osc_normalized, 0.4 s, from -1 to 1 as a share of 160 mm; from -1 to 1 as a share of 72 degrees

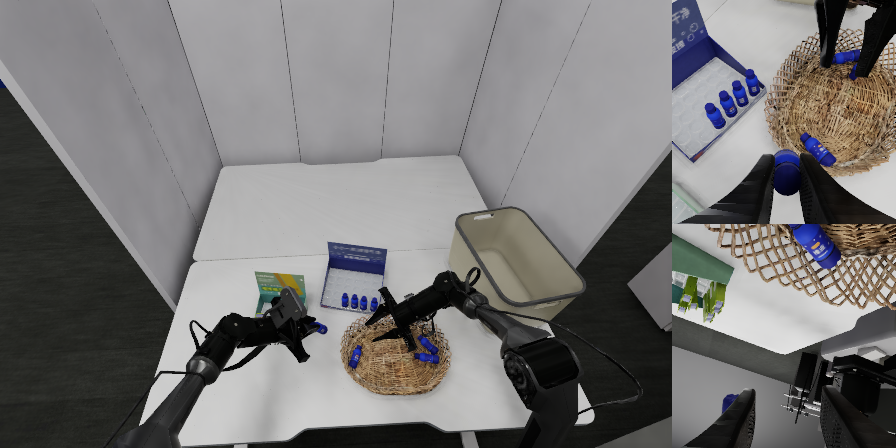R 305 -52 189, -12 79 -60, -90 -34 -27, 37. L 299 102 248, 37 -68 -63, -90 -44 -5, 15. Camera -90 43 994, 70 -1 -72, -5 -100 -3

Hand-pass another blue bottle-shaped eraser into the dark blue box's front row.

[-0.057, 0.127, -0.134, -0.292, -0.180, 0.187, 0.22, 0.500, -0.137, -0.205, 0.110, 0.127, -0.017, 1.00]
